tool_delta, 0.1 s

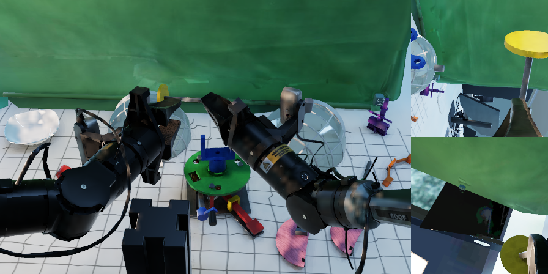R 13 414 573, -62 -18 77, 16 92 35, 5. L -54 410 540, 41 12 90, -6 -99 16, 27. Camera 718, 0 64 77, 100 0 0

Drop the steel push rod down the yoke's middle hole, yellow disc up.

R500500500500500500495 L501500512500502501500
